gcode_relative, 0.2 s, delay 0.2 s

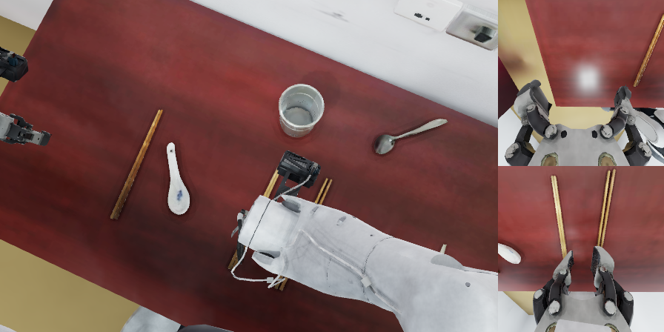R 353 7 74, 21 -1 -98, -3 -100 0, 33. L 317 527 129, 21 0 -98, 0 -100 0, 120. Camera 217 19 1142, 19 8 -98, 39 -92 0

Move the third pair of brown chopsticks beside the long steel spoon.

T1 G91 G1 X0.9 Y-7.8 Z0.6 A0.0 B0.0 C-0.1 S33.7
